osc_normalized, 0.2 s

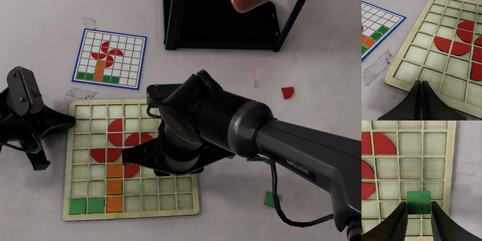R 256 -64 49, 11 -1 -99, 6 -100 2, 24. L 348 119 15, 30 -77 -56, -93 -37 1, 0. Camera 5 -1 702, 45 -10 -89, -3 -99 10

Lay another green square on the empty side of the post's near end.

[-0.093, 0.119, -0.017, -0.015, 0.031, -0.007, 0.75, 0.000, 0.000, 0.000, -0.004, 0.001, 0.000, 1.00]
